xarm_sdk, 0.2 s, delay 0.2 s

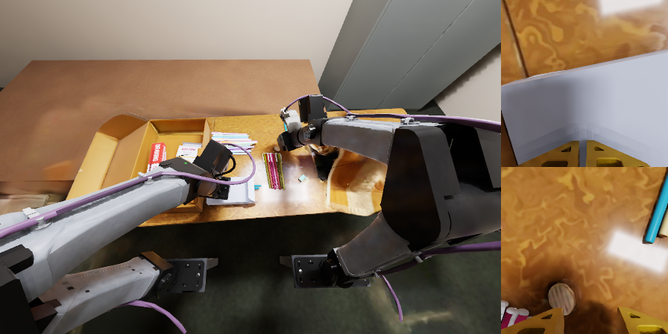R 428 -147 54, 49 23 -84, 38 -92 -4, 26. L 246 99 42, 27 -6 -96, -18 -98 1, 0. Camera 53 2 565, 46 -2 -89, -3 -100 1
right.set_servo_cartesian([427.9, -147.2, 53.9, -177.4, -32.6, 20.9])
right.set_gripper_position(241)
left.set_servo_cartesian([245.6, 99.0, 41.5, 179.2, -16.0, -10.0])
left.set_gripper_position(0)

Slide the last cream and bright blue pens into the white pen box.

right.set_servo_cartesian([473.4, -172.8, 55.0, -179.6, -34.9, 2.9])
right.set_gripper_position(239)
left.set_servo_cartesian([238.1, 103.8, 30.6, 180.0, -13.9, -10.1])
